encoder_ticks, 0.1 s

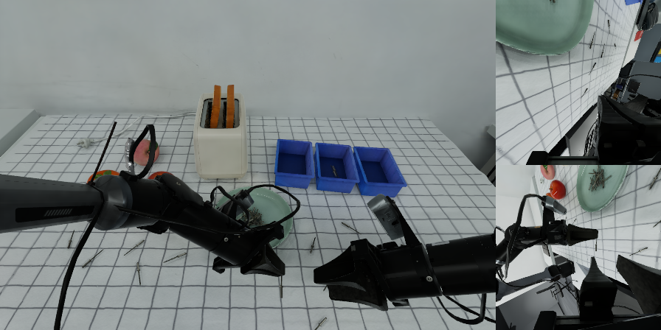R joints 14 70 -27 70 49 -21, 183 -90 139, 16 77 -62, -10 -61 -78, 37. L joints -32 102 -53 -72 47 23, 229 -23 91, -11 -75 -65, 0 -66 75, 1. Camera 18 37 513, 74 -2 -67, -2 -100 2
2210,2841,1739,2848,2602,1804,37,1688,3210,1447,1234,2577,2311,1

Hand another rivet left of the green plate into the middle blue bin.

2211,2852,1748,2860,2610,1793,38,1663,3247,1413,1125,2633,2440,0
